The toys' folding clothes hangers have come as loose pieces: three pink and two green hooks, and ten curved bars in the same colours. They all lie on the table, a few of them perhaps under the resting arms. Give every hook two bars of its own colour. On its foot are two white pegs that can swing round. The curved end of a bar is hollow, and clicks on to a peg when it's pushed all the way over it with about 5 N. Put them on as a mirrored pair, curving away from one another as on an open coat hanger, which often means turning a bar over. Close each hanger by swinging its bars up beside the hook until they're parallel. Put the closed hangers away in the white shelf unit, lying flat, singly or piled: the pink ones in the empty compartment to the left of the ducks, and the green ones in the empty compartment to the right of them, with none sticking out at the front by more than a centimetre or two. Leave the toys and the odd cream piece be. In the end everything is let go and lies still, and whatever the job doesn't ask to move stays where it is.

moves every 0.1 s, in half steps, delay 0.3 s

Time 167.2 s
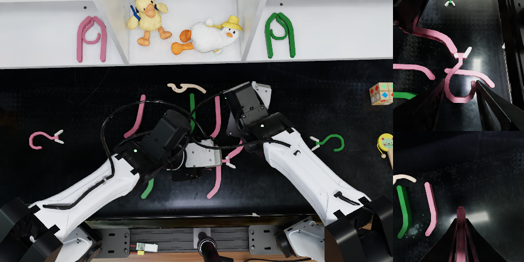C576 R532707306506591541598502481011 L509705279569572502504499400046

R446510469485494526490 L521460530515496488490
R448510470485494526490 L521462530515496488490
R459508475490496519490 L515470524511498491490
R467506481492498516490 L512476518507498493490
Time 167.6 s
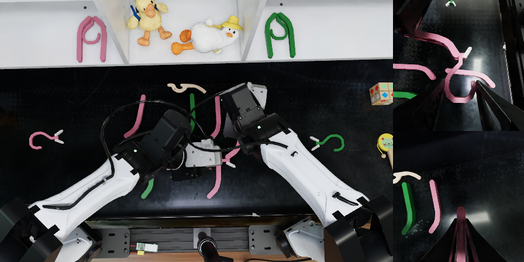C576 R530706306504591541599503484011 L509705279569572503505499400046

R475504484492498512490 L510482514506498494490
R475504484492498512490 L510482514506498494490
R480504487495498508490 L508486510506498494490
R485502490496500507490 L504490508503500495490
R491502492498500503490 L502494504502500497490
R496502495499500502490 L502496501501500498490
R501500498501502498490 L499500497498500499490
R503500499 L499502497
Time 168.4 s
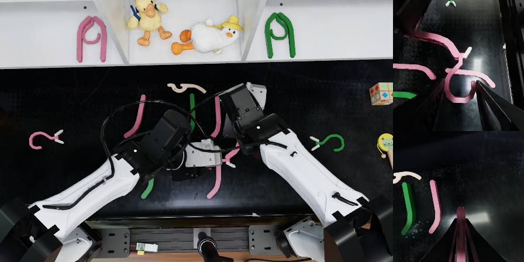C576 R530706306505591541599502484011 L509705279569572503505499400046

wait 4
R500492493500502500530
R500484488500500500530
R499466483500502500521 L498502496
R500450481 L496504495
R491444511505500503500 L491494492484494499490
R486454536 L485482486469486496490
R483474548502498501500 L486470481458480494490
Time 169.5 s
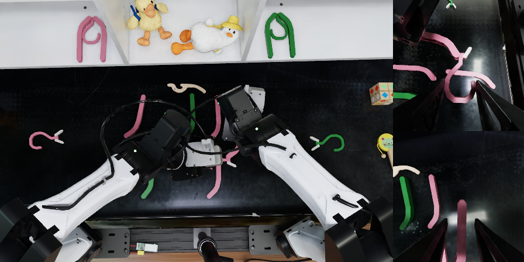C576 R529706303506592539599500485040 L510705280570571503505499400046

R486498546495496497500 L488458490456476490490
R489516536492494497500 L491452492454474489490
R487522530492492497500 L494446494454474489490
R492528519494492498500 L496442495454474486490
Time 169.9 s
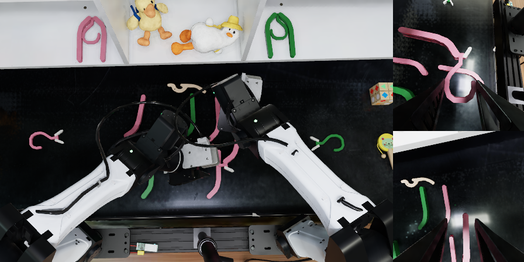C576 R525698309503591542599503486040 L507703275570571496510484402046

R493528514496494499500 L495442497454472486490
R498528506496494499500 L493444496453472488490
R499528502496494499500 L494444494453474488490
R502528497494492498500 L493444496453474488490
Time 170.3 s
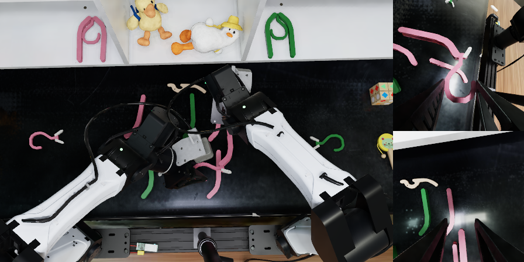C576 R521702313502592539600501490040 L505698272574567488522460411046

R505532489492492497500 L492442497453474488490
R509534487491492496500 L489442498453474488490
R511536483491492496500 L489442498453474488490
R513538480489492495500 L488442500453474488490
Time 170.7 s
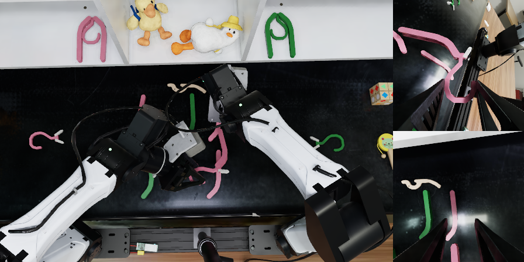C576 R519704315500592539600503493040 L503692270578560483531439427046

R513536480489492495500 L486444500450474489490
R513536480489492495500 L484446502450476489490
R513534480489492495500 L483448503450476489490
R513536480489492495500 L481448507452476490490
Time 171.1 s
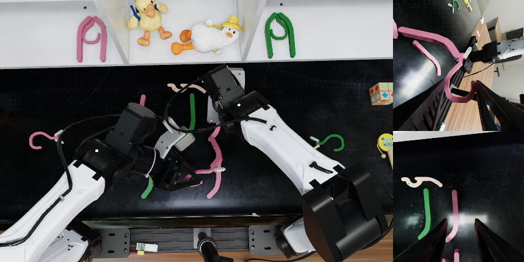C576 R519706315499592539600502497040 L500685268583552481536422449046

R515536481488494497500 L479448510452476490490
R515536481489494495500 L478450519453476488490
R515536481491496496500 L477450523453476488490
R515530481491498496500 L477454528453476488490
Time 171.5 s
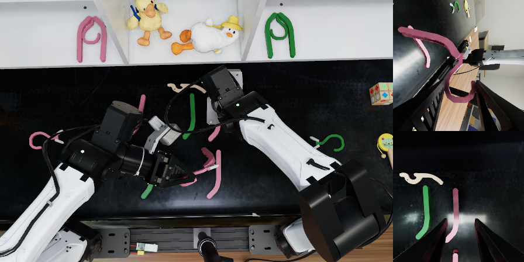C576 R518708314498593537600502501040 L497680268588543480538411476046

R517526482491500496500 L476458532454478486490
R518524483491500496500 L478466533454478486490
R518522483492500497500 L482474534453478488490
R518522483492500497500 L489482524465484491490
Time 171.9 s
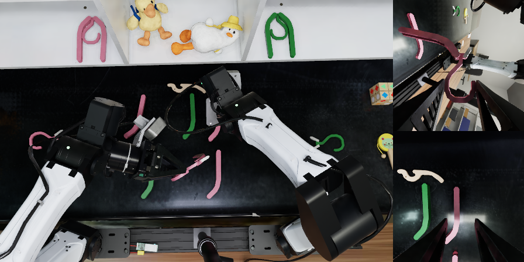C576 R518709314497593536600502503040 L493675270592536482537407501046

R513518484493500496500 L491486521462484492490
R509510494 L491490521458482491490
R507506497 L490496515461484494490
R507504497 L487502508458486494490
